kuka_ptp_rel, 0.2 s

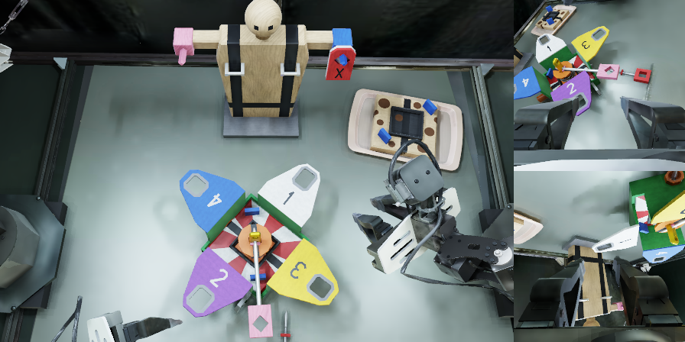R joints 17 -16 48 -59 50 108, 46 -140 152, 53 51 -68, -62 78 10, 31. L joints -50 0 31 59 65 -93, -151 126 163, 40 -68 -62, -91 -32 -25, 51. Camera -176 27 808, 40 0 -92, 2 -100 0

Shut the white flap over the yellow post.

R: PTP_REL {A1 1.30, A2 1.34, A3 4.51, A4 -10.52, A5 -0.96, A6 8.98}
R: GRIP(32.1)
L: PTP_REL {A1 -1.50, A2 1.43, A3 1.19, A4 1.20, A5 3.94, A6 -10.33}
L: GRIP(51.7)
